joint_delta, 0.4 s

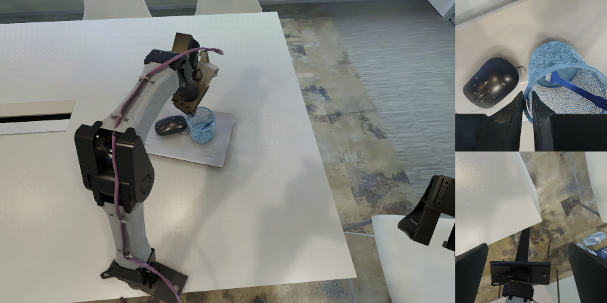R joints -10 85 111 -88 -6 -9, 272 -265 304, 47 2 -88, 1 -100 -1, 87. L joints 8 121 112 -59 2 18, 461 305 122, 38 2 -93, -16 -98 -9, 9. Camera 95 34 702, 43 17 -89, 37 -93 0

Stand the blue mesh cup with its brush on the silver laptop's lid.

L511493489510512512527
